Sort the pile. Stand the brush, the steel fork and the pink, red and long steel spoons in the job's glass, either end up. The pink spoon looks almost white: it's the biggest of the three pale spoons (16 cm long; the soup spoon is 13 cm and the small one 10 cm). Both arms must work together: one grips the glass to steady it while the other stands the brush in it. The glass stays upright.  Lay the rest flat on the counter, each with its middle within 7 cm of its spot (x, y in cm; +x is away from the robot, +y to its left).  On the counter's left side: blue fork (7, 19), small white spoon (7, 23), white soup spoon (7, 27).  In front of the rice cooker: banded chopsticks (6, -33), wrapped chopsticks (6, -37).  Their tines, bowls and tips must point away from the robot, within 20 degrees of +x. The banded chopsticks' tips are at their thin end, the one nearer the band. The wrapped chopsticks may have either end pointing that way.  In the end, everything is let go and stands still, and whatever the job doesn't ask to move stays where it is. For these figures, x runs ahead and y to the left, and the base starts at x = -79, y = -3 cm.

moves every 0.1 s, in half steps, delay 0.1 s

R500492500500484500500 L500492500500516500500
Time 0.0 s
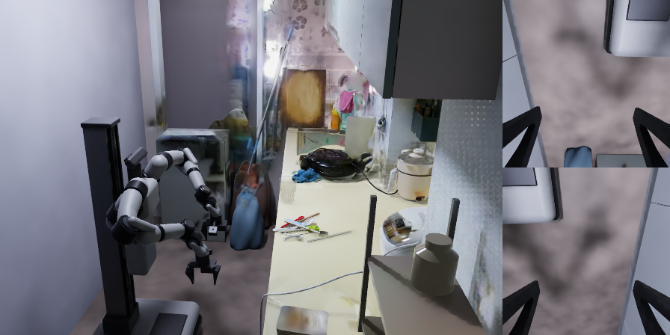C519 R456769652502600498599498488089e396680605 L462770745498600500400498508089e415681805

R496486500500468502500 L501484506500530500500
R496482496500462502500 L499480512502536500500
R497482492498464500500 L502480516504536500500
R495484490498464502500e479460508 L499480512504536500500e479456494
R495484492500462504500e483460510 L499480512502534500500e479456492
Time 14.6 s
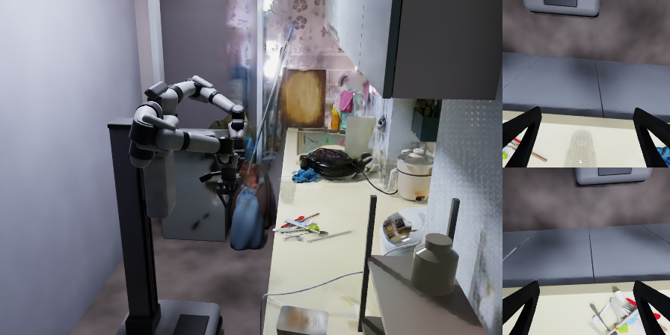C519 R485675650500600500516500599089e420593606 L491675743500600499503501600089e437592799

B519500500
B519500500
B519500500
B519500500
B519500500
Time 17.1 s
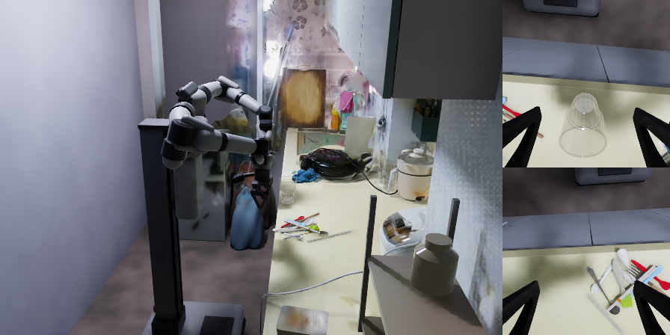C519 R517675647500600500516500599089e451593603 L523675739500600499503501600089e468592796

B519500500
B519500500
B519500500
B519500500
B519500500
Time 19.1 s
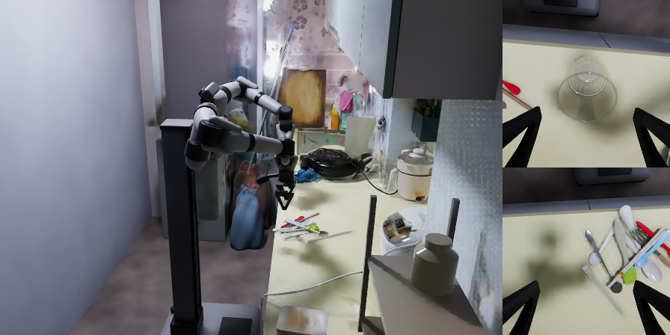C519 R538675645500600500516500599089e474593601 L544675737500600499503501600089e489592794

R523512512500514500485
R545528524500528500485
R534526523500522502492
R534526523500522502485
R547532524500530500485
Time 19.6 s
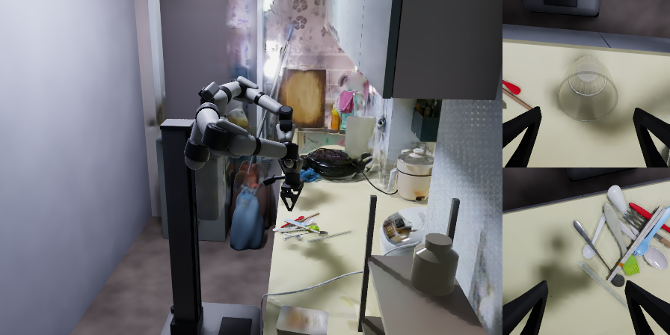C519 R545680648502600500531499595070e479596602 L544675737500600499503501600089e490592794

R534528521500522502492
R533526525500520504485
R547530526500528502485
R536526521500522500492
R533526527500520502485
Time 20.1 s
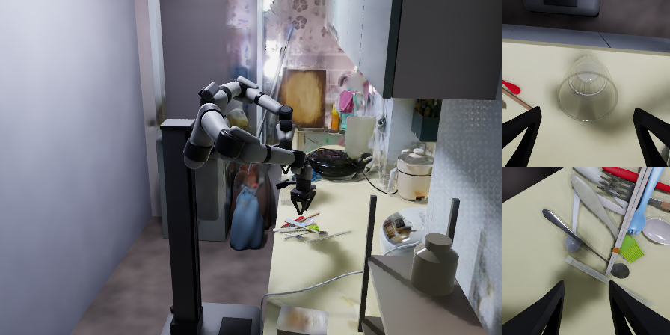C519 R557689654501600500554499584042e489603604 L544675737500600499503501600089e490592794

R541528524500526502485
R537526525500522502492
R518528518500512502494
R513528509500506500493
R509528505500506500495
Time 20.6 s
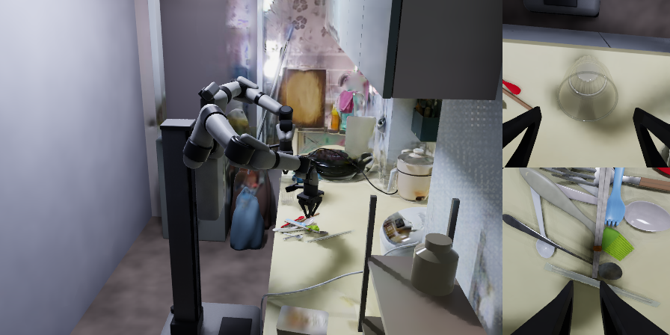C519 R563696657500600500566500575020e496609607 L544675737500600499503501600089e490592794

R509522505
R507516505
R506514503500502500500
R506512503
R504510504500504500500
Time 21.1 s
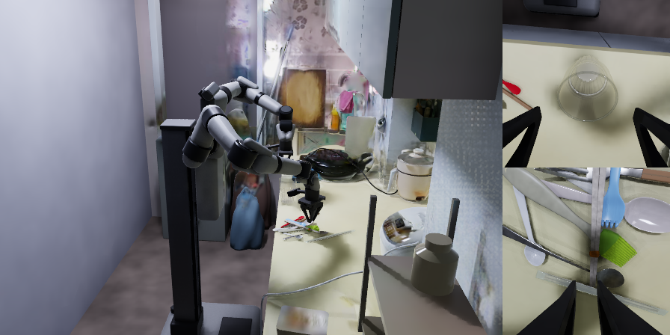C519 R565700658501600500568500573020e498612608 L544675737500600499503501600089e490592794

R504508504
R506508501
R504508502
R502504504
hold
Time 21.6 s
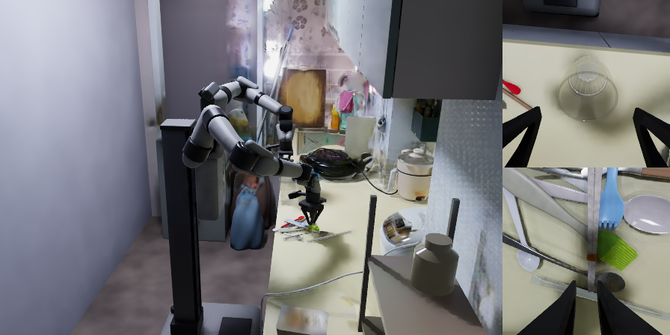C519 R565703658500600500569500572020e499614608 L544675737500600499503501600089e490592794

hold
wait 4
R502502500
R502508500
R502510500
R502508502
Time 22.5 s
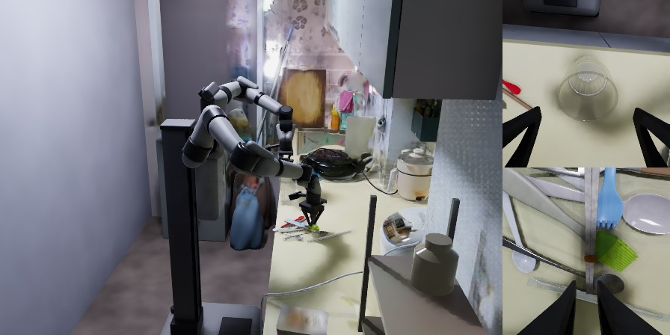C519 R566705658501600500569500572020e500615609 L544675737500600499503501600089e490592794

R502508502500502500500
R502508502
R504508502
R504510502
R502508502
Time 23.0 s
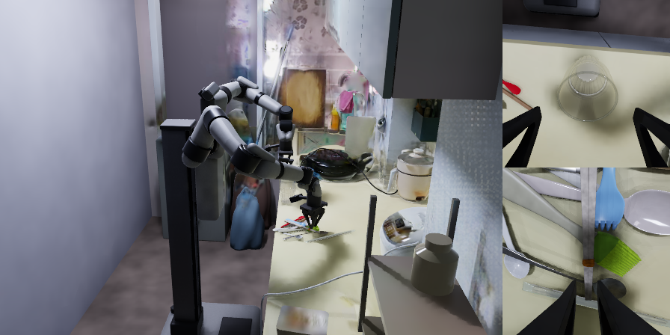C519 R567707658501600499570500571020e501617609 L544675737500600499503501600089e490592794

R500508502
R498508502
R498510502
R500508500
R500508500
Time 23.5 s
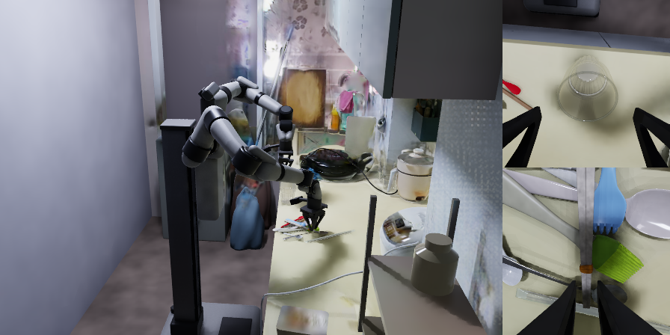C519 R567710659501600499570500571020e502619610 L544675737500600499503501600089e490592794

R498508502
R498510502
R498510502
R500500500
R500500500500500500500
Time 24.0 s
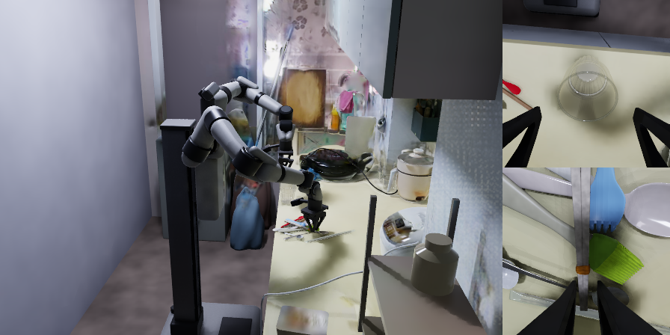C519 R568711659502600499570499571020e502620610 L544675737500600499503501600089e490592794

hold
hold
R498500500500500500480
R498500500500500500480
R498500500500500502492
R498500500500500502493
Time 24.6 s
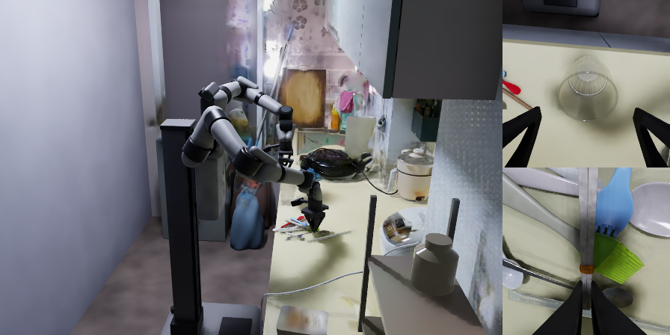C519 R569711659502600499570499571007e502619610 L544675737500600499503501600089e490592794

R496500500500500502493
R494492499
R496480498
R496442500
R496408500
R504386496
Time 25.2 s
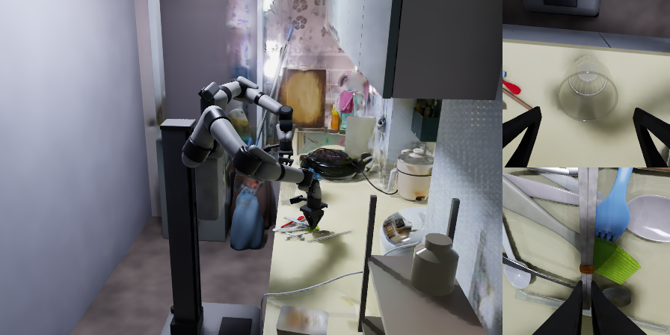C519 R567706660500600500570499571007e501617610 L544675737500600499503501600089e490592794

R507384493
R501430494
R500470496
R494494499
R492496499
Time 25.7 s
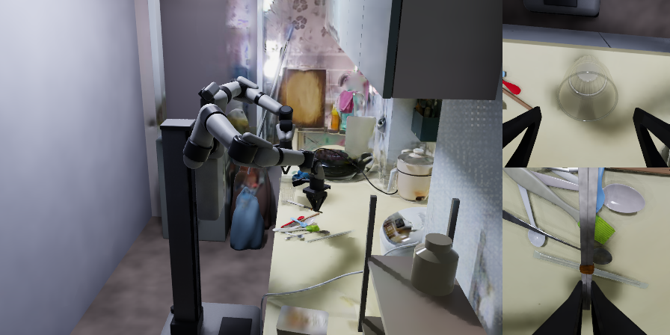C519 R570689659503600500571498571007e498608608 L544675737500600499503501600089e490592794

R492496499
R496494500
R496494500
R496496500
R496496500
R496494500
R496496500
R496496500
R496496500
R496494500
R496494500
R498496500
R498496500
R498496500
R498496500
R498496500
R498496500
R498496500
R498496500
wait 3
R509504471498490502493 L502500496500488500500
R519510444494478505493 L501500490500476500500
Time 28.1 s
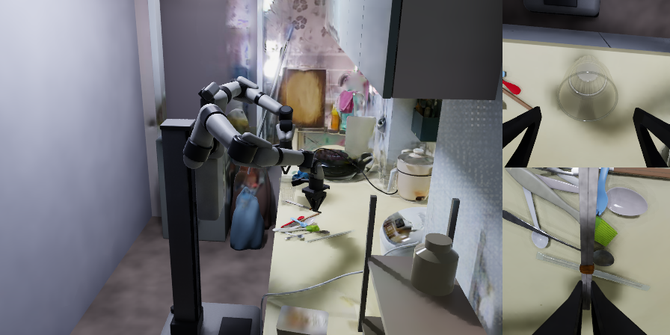C519 R568689658500600500567500575007e498609608 L545675737501600499500501600089e490592794

R527514431492482503493 L495502490502476502500
R526512439494480503493 L497500490502476502495
R525514443494476505493 L501500488502472500495
R525514443494480503493 L497500486500476500500
R523514444494480503493 L496500484500478502500
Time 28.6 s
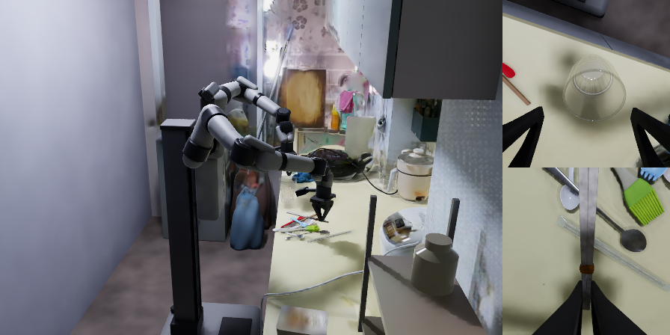C519 R574693640497600493552507585007e501612609 L545676734501600499477501597085e489592794

R525514443494476505493 L498498482500474502500
R527514445494480503493 L498498482502476502500
R525516447494480503493 L496500478502476502493
R525518447496476502493 L498500478500474500493
R523516451496478502493 L494500480500478502500
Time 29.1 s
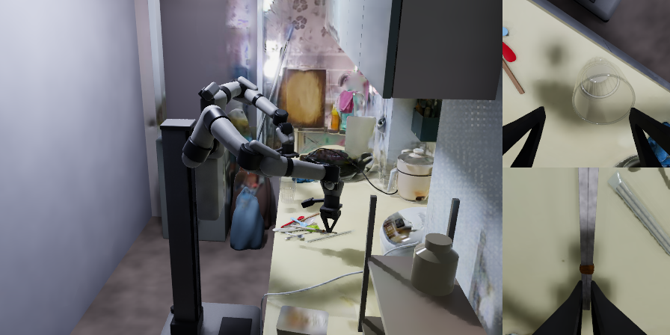C519 R579696624496599485533515593007e506617613 L546677730501600499453501588077e490592794

R522518454496478502493 L496498480500478502500
R523520451496476502493 L498500478500474502500
R520522454496480502493 L496500478500476502500
R511548471498486504493 L494500477500476502492
R509568487500488504493 L496500476502474502492e520488482
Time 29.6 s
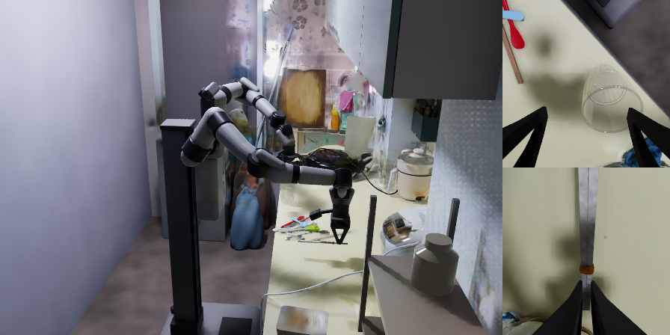C519 R585699608500598478516522596007e513626619 L547677726501600499434501575074e494592792

R500574496502490504493 L496498476500478502500e520486480
R495560513504494504493e510524521 L503494470500476498500
R502536516e510490517 L511496473500466496500
R510508503 L505498465498464498493
R514496501 L502498462498464500493
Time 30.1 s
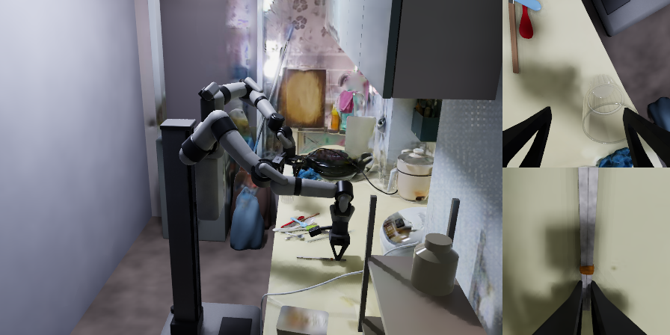C519 R584713608497598479511521597007e516634624 L547678721500600501415500553067e500592787

R504502504502500498514 L500498462498464500492
R502502504502500500514e507474509 L500500460498466500500e545506467
R504468504502500498512e506448503 L500500462498466500494e545508465
R500500500500500500500 L500500500500500500500
R500500500500500500500 L500500500500500500500
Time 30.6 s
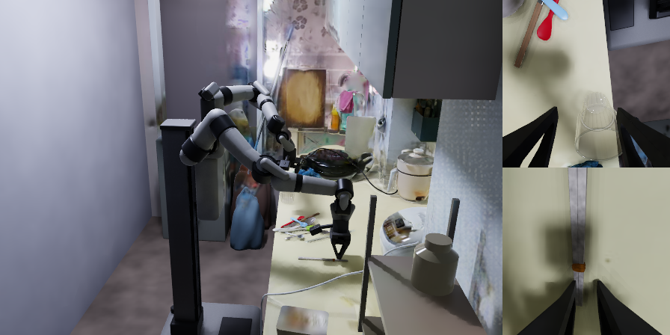C519 R585711609498598479509521597020e517631624 L546678712500600498406501534055e509594782

R497504508 L495502509502490504500
R497502510 L499498490
R504498502 L501496494
Re498510496 L504496496
Re498510496 L504496496
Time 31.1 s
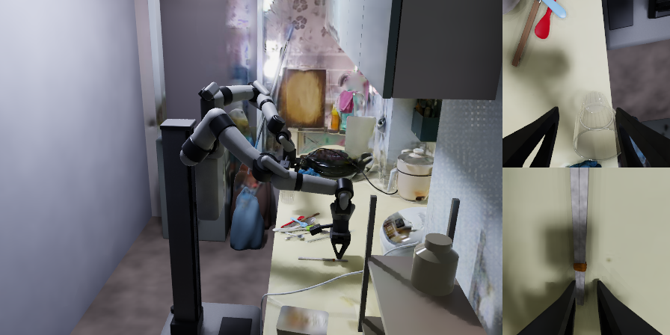C519 R584712609498598481510520598020e517630624 L546679714498600500404498529055e509594782

L502496498
R496502500 L502498498
L502498498
L502498498
L502496498
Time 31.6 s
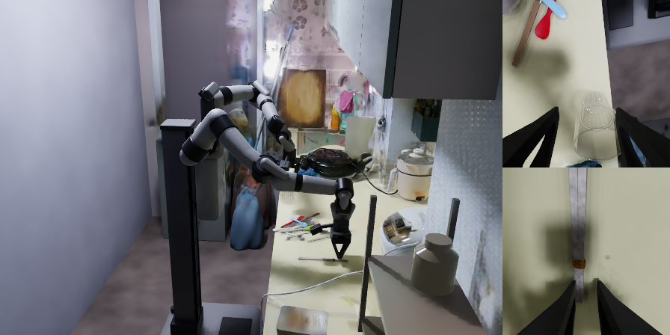C519 R585712610498598481510520598020e516631623 L546679714498600500404498529055e510595781

L504496498
R498476502 L504508481500484498472
R496450504504498500500 L507518467500468498471
R484430502512494497500 L502526456500466500484
R478420496519492492500e457434446 L502526456498466500500
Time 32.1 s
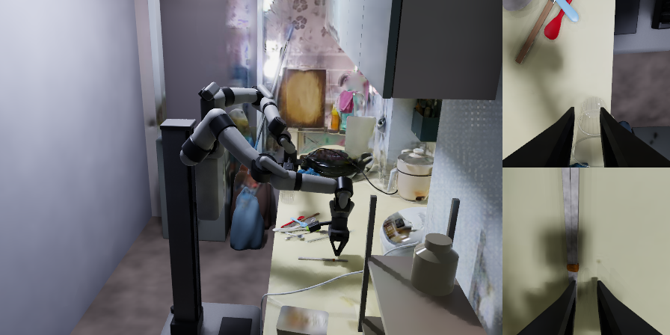C519 R583708613497599485508515599020e515629621 L547681711500600500401500514024e514600779

R463428490522492496506e451438446 L502526458498466500500
R465430489524494496506 L498530458498466502500e546580455
R482454498514494497500 L496532456498466504500e537556448
R496480498 L506524457500464500500
R502494504e501476506 L510520455502462498500
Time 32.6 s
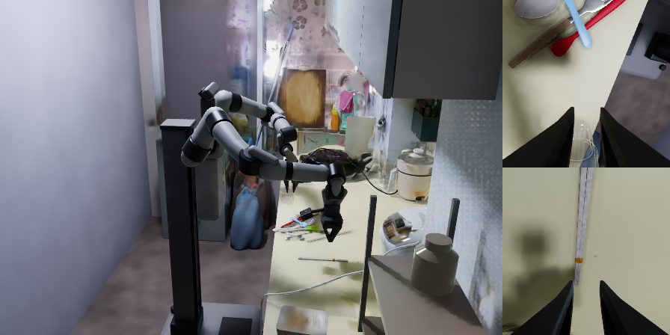C519 R575695611500600498501502600024e505619611 L548687700501600499402501481025e525613766

R503494506e503474510 L503526453502458500500e505366407
R510490499 L524506459503462492500e491352392
R514486501 L535494452501466488500
R511492505 L511498469499482494500
R509494505 L501514486502494498500e494474456
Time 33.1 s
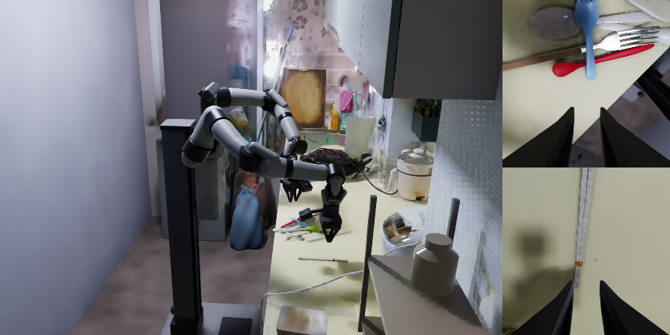C519 R574695611499600499501501600024e506616611 L549694690500600499413500451025e526597748

R509492505e505478510 L504522498e494484464
R508492503e505474512 L501524492500496500500
R510488503 L497518486
R512490503 L500516496500496500500e495488470
R510492503 L498516502e492482465
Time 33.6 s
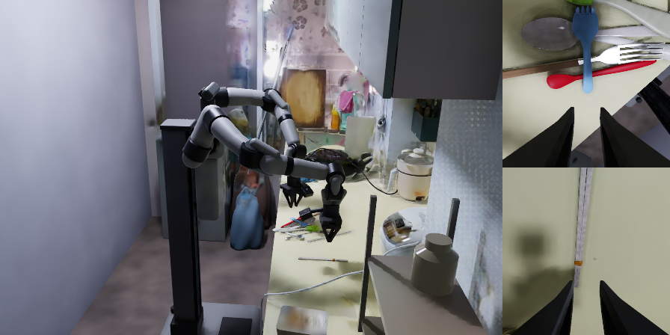C519 R575694611500600499501501600024e506614613 L549700690501600500415501447025e526595741

R508496503 L501506494
R507496505 L503502488498498500500
R507496505e505482512 L500508496e491486473
R508496503e505480514 L498510496e491482467
R511488505 L499504494502500500500
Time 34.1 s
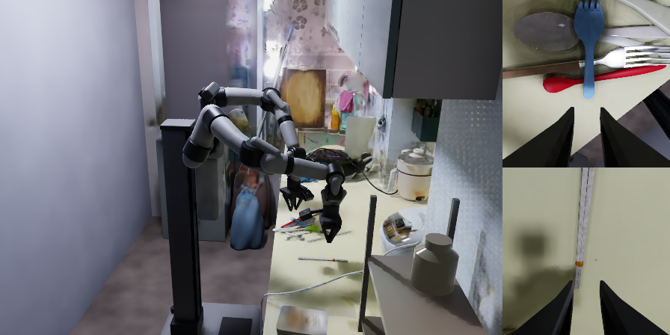C519 R574696611498600499501501600024e506613613 L549704691500600501416501446025e525593736

R513488505 L501498490
R510490503
R509494505
R509494505
R508494503
R509494505
R506496503
R506496503
R506494503
R508494503
R508494503
R506494503
R506494503
R508494503
R508494503
R508494503
R508494503
R508494503
R508494503
R508494503
R504496504
R504494502
R506494501
R506494501
R504494502
R504494502 L500500500
R504494502 L500506500
R504494502 L502508500
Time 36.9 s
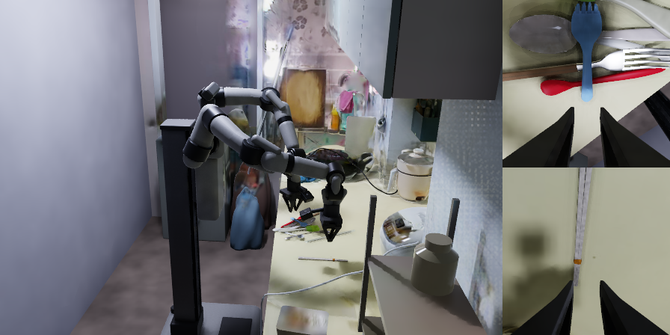C519 R575695611500600499501501600024e507612614 L549704689501600501416501446025e524593733

R504496502 L500510498e496496484
R504496502 L500510498e496494484
R504494502 L497506494
R504494502 L499504492
R504494502 L499508494
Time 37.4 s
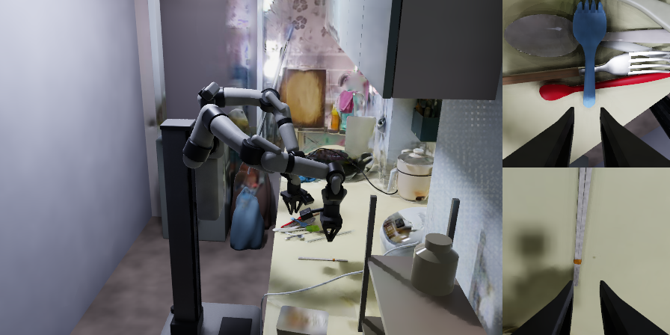C519 R575695611500600499501501600024e507612614 L550706689502600501416502446025e524593731

R504494502 L498510496498498500500
R504494502 L496506498
R504496502 L496506500
R504496502 L500508502
R504496502 L498510502
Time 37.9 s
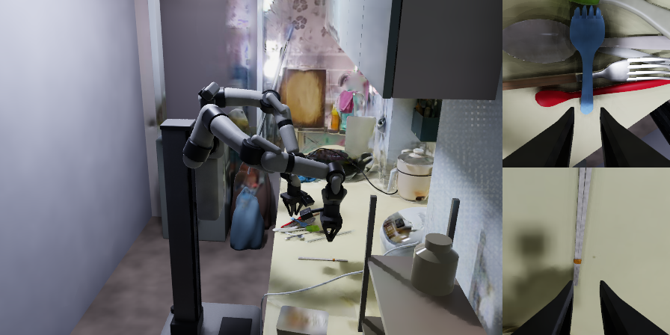C519 R575695611500600499501501600024e507612614 L549709688501600500417501445025e525595730

R502496502 L500508500
R502496502 L502508500
R504494502 L502510500
R504494500 L500510502
R504496500 L500510502
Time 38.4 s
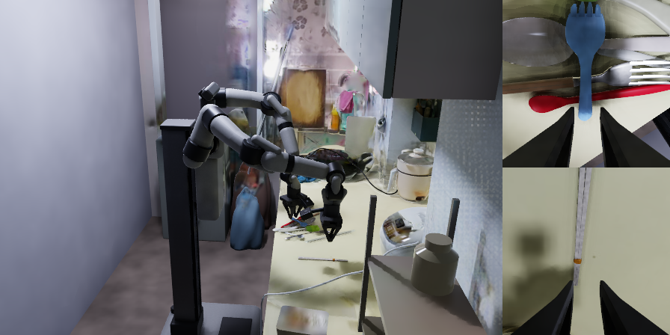C519 R575694611500600499501501600024e507612614 L549711688500600500417500445025e526597730

R504496500 L502508502
R502496502 L502506502
L502506502
L502506502
L500500500
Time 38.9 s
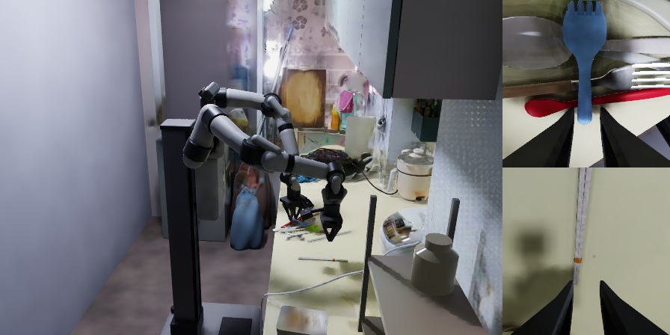C519 R575694611500600499501501600024e507612614 L550713688501600500417501445025e526598730

L500500500
hold
hold
L498500500500500500475
L498500500500500500475
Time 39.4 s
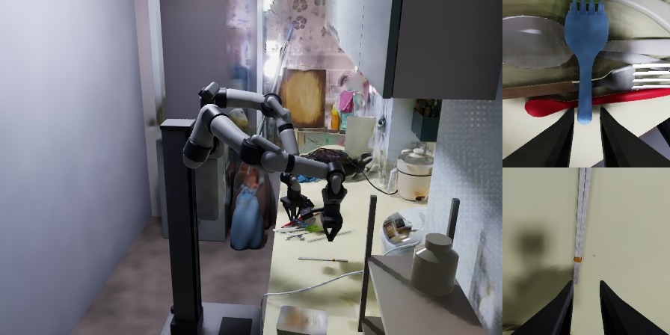C519 R576694611500600499501501600024e507612614 L550713688501600500417501445019e526598730

L496500500500500502488
L496500500500500502488
L496500500500500502488
L496490498
L498480498
L498442500
L500406496
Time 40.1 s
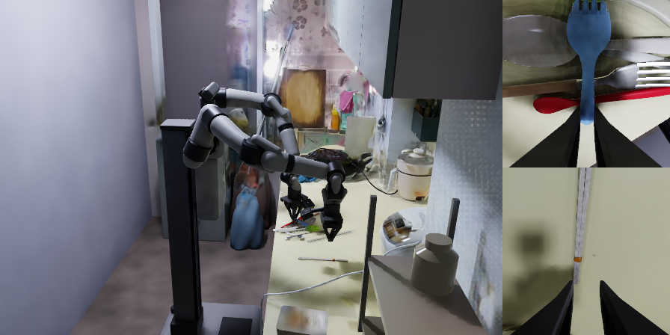C519 R576694611500600499501501600025e507612614 L550711688501600501417502445013e525596730

L502390496
L504392500
L500434500
L500472496
L492496499
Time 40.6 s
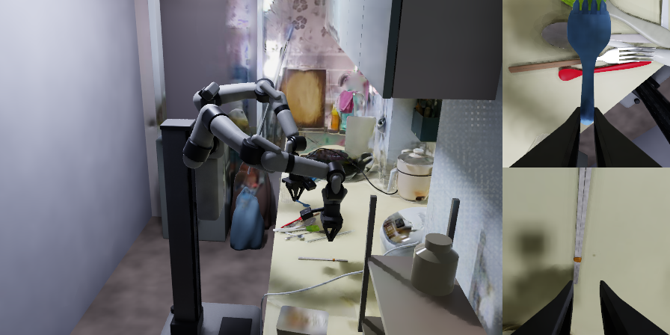C519 R576694611500600499501501600025e507612614 L552690688503600501417503445013e519583732

L492498499
L492498499
L492498499
L492498499
L492498499
L494496499
L496496500
hold
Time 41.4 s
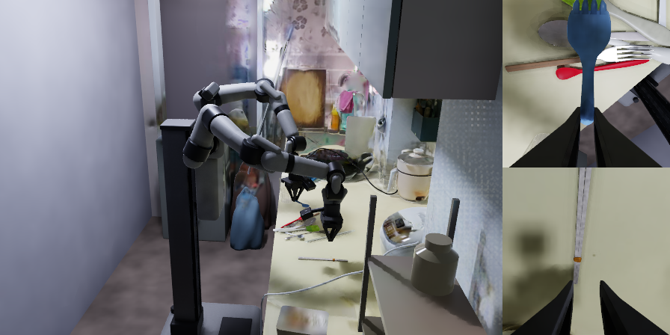C519 R576694611500600499501501600025e507611614 L551691688502600501417502445013e519583733

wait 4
R490500525500498500500 L515502525498490500490
R479500552500496500500 L531508549500480500490
R474498561500492500500 L543512568500474498490
R477492557498494498500 L547512566500474498490
R475494549496496498500 L549510566500474498490
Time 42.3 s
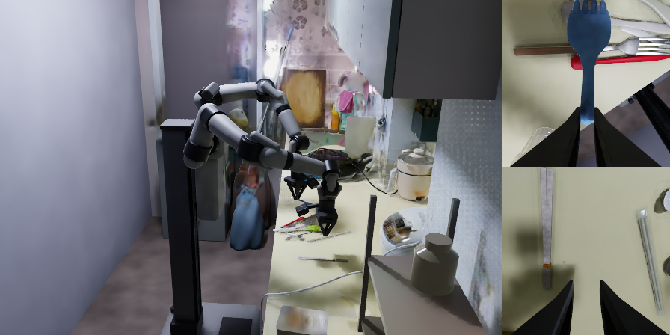C519 R572695624501600502497498600025e505608614 L554693697500600500424500435013e520584737

R473496555498494500500 L547510566500476498490
R473496555498492500500 L541512564500476500490
R473498555498492500500 L543512564500474500490
R473498557498494500500 L543512564500474500490
R473498557498494500500 L541512568502474500490
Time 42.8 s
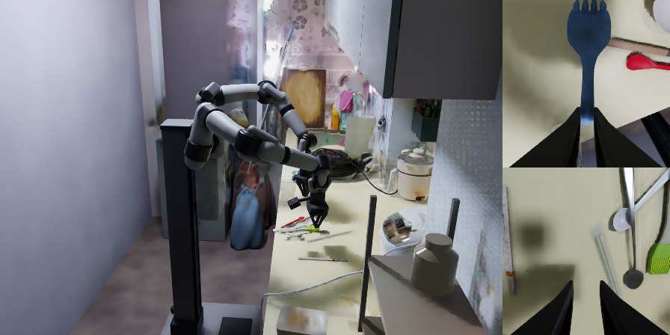C519 R566695641501600501491499600025e502604614 L566696713501600500441500419013e521588745

R473498557498494500500 L541512568502474500490e510526539
R474498559498494500500 L541512566500476500490e510530539
R474500561498492500500 L543514570502476498490
R474500565500492500500 L543512572504476498490
R472502563500492500500 L541512566502476500490
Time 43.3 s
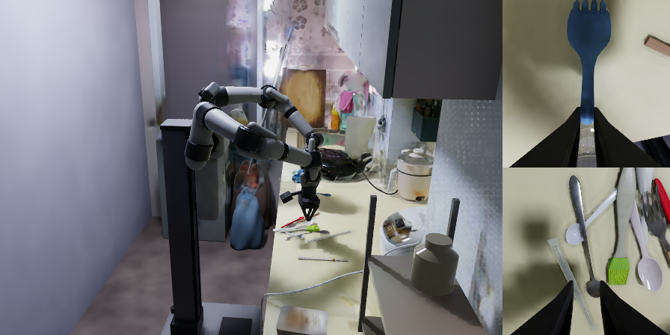C519 R560695654501600501486499599025e502602615 L575699728500600500458500409013e523594751

R477526549498494500500 L533532549500480500490
R481548534 L526554536498484500490
R484552524498496502500 L514560523498490500490e517552510
R481536512498496504500 L509544507e511540509
R492512505 L506528503
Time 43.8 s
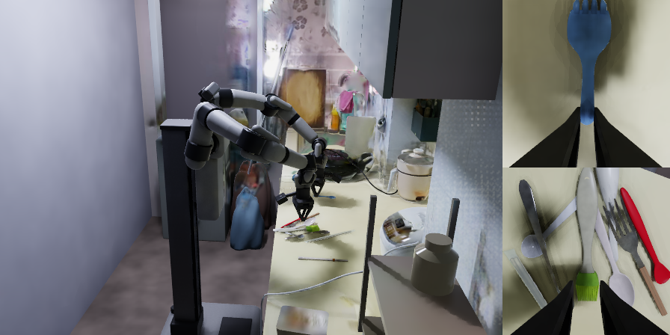C519 R556703666501600502482498598025e505604617 L580710738499600498471498404013e526604754

R496502496 L507516507
R498500496 L511506505
R498502496 L508500501504500498514
R496502496 L508498499504500498514
R496500496 L508496501504500498512
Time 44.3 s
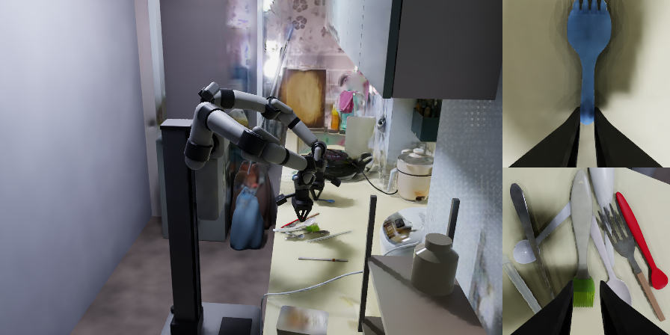C519 R556703666501600502482498598025e506605617 L581713739499600499472499404023e527607754

R497500494 L508496501
R497502494 L508496501
R496502496 L506498501
R496500496 L506498501
R498500496 L506472501
R498502496 L506450501
R496500496 L510440501
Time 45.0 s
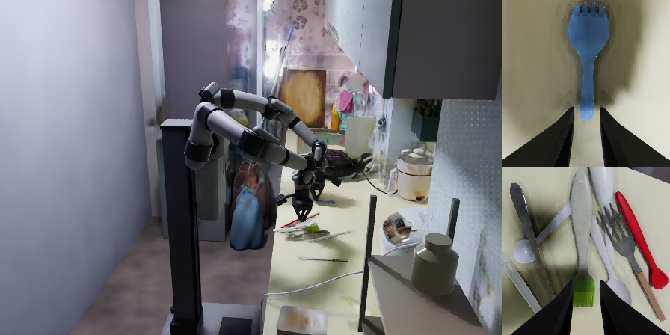C519 R556703666501600502482498598025e506605617 L581711738499600500472499404025e527606754

R496500496 L511460507
R495502494 L505470506
R496502496 L502472504
R496500496 L504468504
R498500496 L509472505
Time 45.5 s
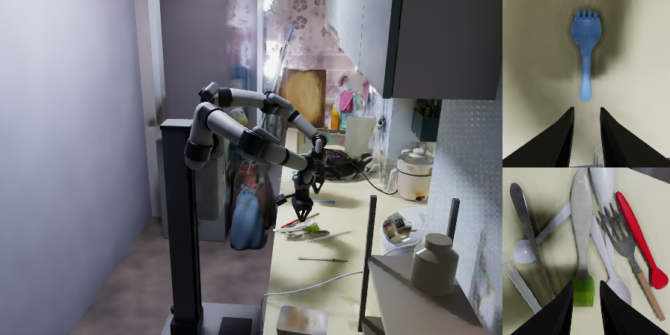C519 R556703666501600502482498598025e506605617 L581702738500600500472500404025e525600755

R496502496 L504478504
R496500496 L504480502
R495500494 L504480502
R496502496 L506482503
R496502496 L504482504
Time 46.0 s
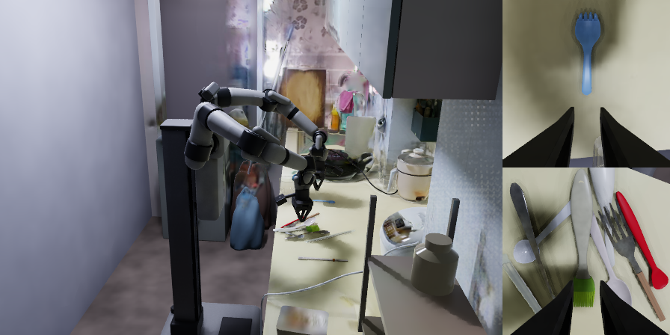C519 R556703666501600502482498598025e506605617 L582698738500600500472500404025e524598755

R496500496 L504484504
R498500496 L504486504
R496502496 L504490502
R495500494 L504494502
R495500494 L504494502
